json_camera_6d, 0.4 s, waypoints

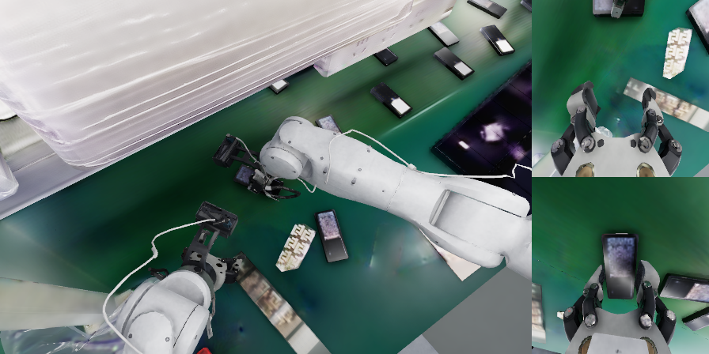R -24 7 800, -30 25 92, 44 -82 37, 55. L -92 154 645, 18 -17 97, 92 38 -10, 77. Camera 753, 0 -40 -92
{"right": {"position": [-0.024, 0.007, 0.800], "rotation": [-0.847, -0.514, -0.139, 0.437, -0.821, 0.368], "gripper": 0.055}, "left": {"position": [-0.092, 0.154, 0.645], "rotation": [0.356, -0.908, -0.222, 0.917, 0.385, -0.102], "gripper": 0.077}}

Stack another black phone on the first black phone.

{"right": {"position": [-0.016, -0.005, 0.757], "rotation": [-0.904, -0.373, -0.211, 0.271, -0.879, 0.392], "gripper": 0.014}, "left": {"position": [-0.092, 0.154, 0.645], "rotation": [0.355, -0.908, -0.221, 0.918, 0.384, -0.102], "gripper": 0.078}}
